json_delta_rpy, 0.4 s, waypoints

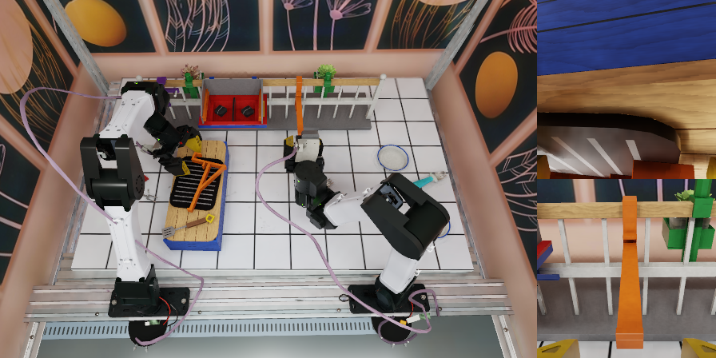R 388 -96 160, 100 -1 -7, -1 -100 0, 48. L 366 213 100, -22 -47 -85, 95 -29 -9, 70. Camera -164 1 945, 48 0 -88, -1 -100 0

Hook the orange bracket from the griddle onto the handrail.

{"right": {"position": {"x": 0.1, "y": 0.2, "z": 0.2}, "rotation": {"roll": 0.0, "pitch": 0.0, "yaw": 0.1}}, "left": {"position": {"x": 13.5, "y": -3.6, "z": 3.0}, "rotation": {"roll": 0.1, "pitch": -4.6, "yaw": 0.1}, "grip": 0.77}}
